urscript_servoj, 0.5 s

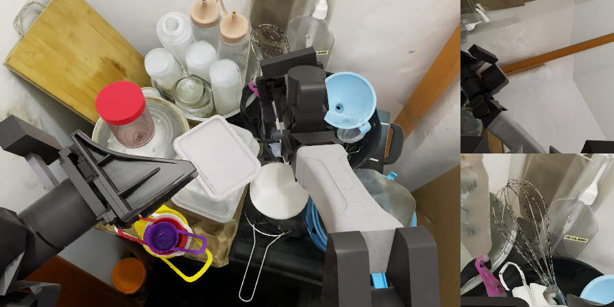R joints 20 135 103 10 4 -14, 620 11 147, 89 26 -37, 37 -90 24, 74. L joints 9 47 34 26 45 -82, 273 93 395, 80 -58 17, -30 -14 94, 34. Camera 125 -6 729, 48 15 -86, 28 -96 -1
servoj([0.3550, 2.3482, 1.7912, 0.1729, 0.0686, -0.2368]) # right
rq_move(0) # right
servoj([0.1599, 0.8157, 0.5936, 0.4534, 0.7793, -1.4394]) # left
rq_move(138) # left

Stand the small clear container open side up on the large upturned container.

servoj([0.3459, 2.3354, 1.8119, 0.1053, 0.0558, -0.2301]) # right
